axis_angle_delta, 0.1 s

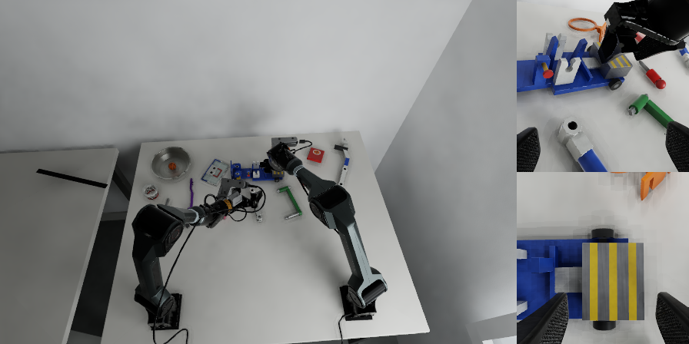R 488 -90 62, 36 -3 -93, -1 -100 3, 66. L 369 32 86, 68 -57 -47, -43 -82 38, 94. Camera -187 15 1029, 57 -2 -82, -4 -100 -1

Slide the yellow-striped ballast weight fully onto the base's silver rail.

right position: -0.8 1.1 0.2; rotation: 0.36 0.84 0.40 1.1; gripper: 6.7
left position: 0.0 0.0 0.0
